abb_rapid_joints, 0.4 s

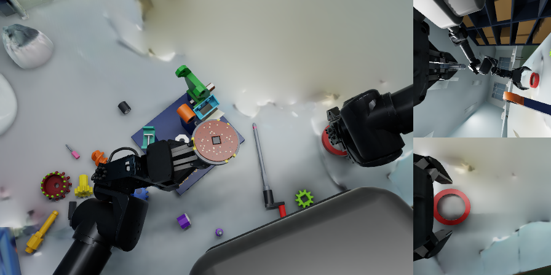R joints -76 -56 136 -116 149 -60 -11, 244 -379 19, 0 -25 -97, -100 1 0, 107. L joints -9 35 -49 -93 -128 21 64, 286 -14 285, -14 -93 35, 97 -20 -12, 11. Camera 164 42 907, 23 -9 -97, -36 -93 0
T_ROB_R: MoveAbsJ [-76.0,-56.3,135.6,-115.9,148.7,-60.1,-11.1], vmax, fine, tool0;
T_ROB_R: g_MoveTo 106.6;
T_ROB_L: MoveAbsJ [-8.7,34.9,-48.9,-93.3,-127.9,20.9,64.3], vmax, fine, tool0;
T_ROB_L: g_MoveTo 11.2;

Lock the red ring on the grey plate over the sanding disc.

T_ROB_R: MoveAbsJ [-74.4,-55.4,135.3,-113.6,148.8,-58.6,-10.6], vmax, fine, tool0;
T_ROB_R: g_MoveTo 105.9;
T_ROB_L: g_MoveTo 0.0;
